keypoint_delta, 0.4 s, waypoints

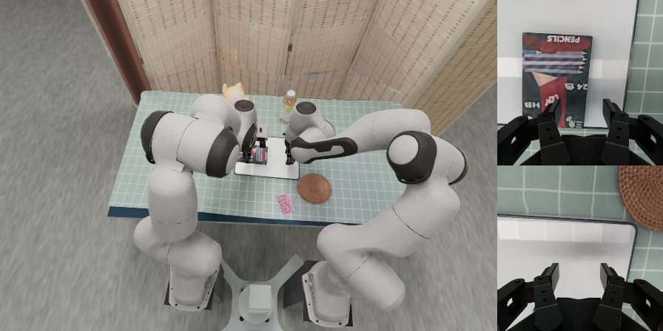R 196 1078 652, -5 100 0, -3 0 -100, 50. L 15 1077 658, 5 100 -1, -3 0 -100, 50. Camera 1139, 2 87 49, 100 -2 0

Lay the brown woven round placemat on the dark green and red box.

R630502426500500500513501500 L640504405499500505486500496
